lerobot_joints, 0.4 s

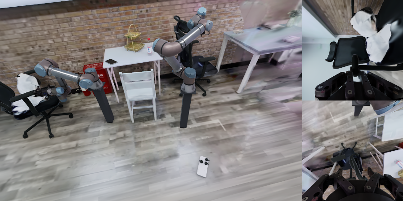R joints 44 -127 110 -95 -70 -41, 377 -601 1092, 50 -1 -87, 0 100 -1, 88. L joints 186 -24 113 -268 -84 -89, -228 1184 711, -21 98 -1, 0 -1 -100, 18. Camera -1279 -377 1671, 72 15 -68, 14 -99 -7
{"right_j1.pos": 44.4, "right_j2.pos": -126.9, "right_j3.pos": 109.9, "right_j4.pos": -95.0, "right_j5.pos": -69.6, "right_j6.pos": -41.0, "right_grip.pos": 100, "left_j1.pos": 185.7, "left_j2.pos": -24.3, "left_j3.pos": 112.6, "left_j4.pos": -267.9, "left_j5.pos": -84.0, "left_j6.pos": -89.3, "left_grip.pos": 21}

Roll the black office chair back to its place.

{"right_j1.pos": 44.4, "right_j2.pos": -126.9, "right_j3.pos": 109.9, "right_j4.pos": -95.0, "right_j5.pos": -69.6, "right_j6.pos": -41.0, "right_grip.pos": 100, "left_j1.pos": 184.0, "left_j2.pos": -24.2, "left_j3.pos": 110.9, "left_j4.pos": -266.2, "left_j5.pos": -81.9, "left_j6.pos": -89.4, "left_grip.pos": 0}
